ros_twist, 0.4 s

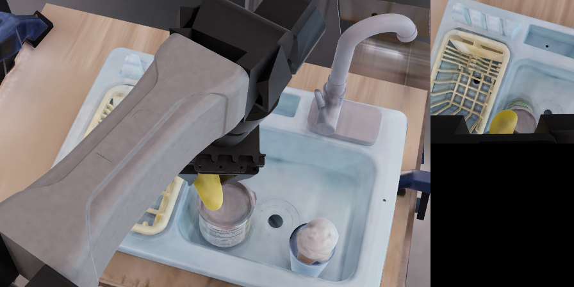R 350 -73 136, 25 27 -93, 35 -92 -18, 28. Camera 35 -179 748, 50 15 -85, 29 -96 0

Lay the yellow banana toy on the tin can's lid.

twist: {linear: {x: 0.012, y: -0.043, z: -0.054}, angular: {x: -0.01, y: -0.02, z: -0.08}}
gripper: {position: 0.025}
